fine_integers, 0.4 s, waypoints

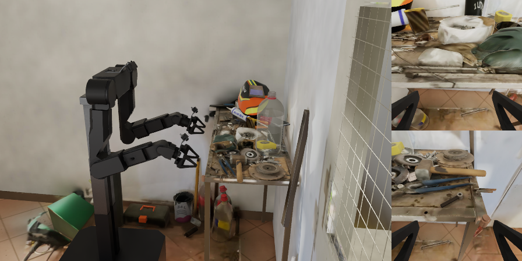R 446 -231 51, 93 -1 -36, 0 -100 3, 99. L 443 226 46, 93 0 -38, 1 -100 0, 99. Camera 607 -1766 766, -10 93 -34, 99 10 0
44640,-23111,5133,25715,248,17686,9940,44283,22620,4573,-26067,-97,-17534,9895

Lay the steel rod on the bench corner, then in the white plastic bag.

43877,-25165,5278,25725,254,17698,9940,44588,20378,5228,-27047,1579,-16353,8789
